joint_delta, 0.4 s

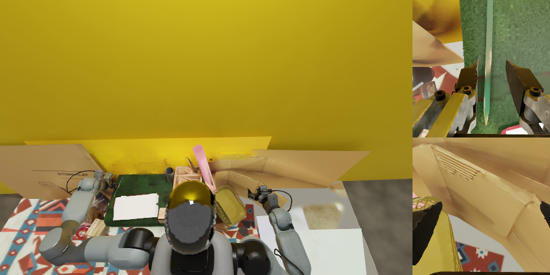R joints -100 44 55 128 47 -35 -5, 421 -324 174, 79 23 -57, 28 -96 0, 92. L joints -111 14 156 -74 -60 41 23, 435 626 43, 42 -3 -91, -7 -100 1, 26. Camera -101 -47 1322, 62 4 -79, 6 -100 0

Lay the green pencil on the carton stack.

L470518524516522498507489
